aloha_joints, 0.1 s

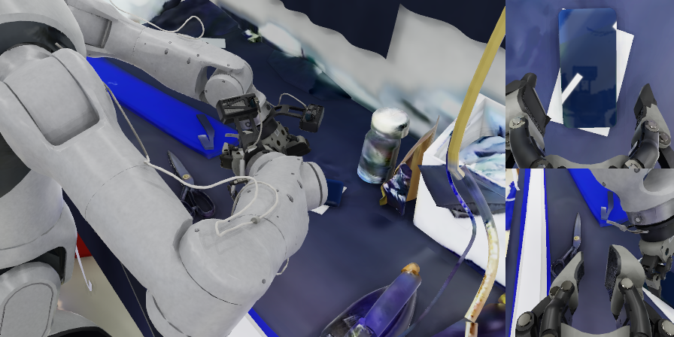R joints -69 -15 50 -111 -42 -39 -5, 350 -145 193, 26 91 -31, 96 -27 0, 24. L joints 22 -95 -6 -49 29 0 -37, 513 -154 55, 35 -50 -79, -82 -58 0, 97. Camera -190 -849 865, 50 60 -63, 77 -63 1
[0.381, -1.651, -0.107, -0.859, 0.504, -0.003, -0.643, 0.80, -1.210, -0.257, 0.873, -1.939, -0.726, -0.675, -0.096, 0.20]

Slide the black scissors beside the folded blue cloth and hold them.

[0.378, -1.650, -0.110, -0.860, 0.501, -0.002, -0.646, 0.82, -1.210, -0.257, 0.873, -1.939, -0.726, -0.675, -0.096, 0.20]
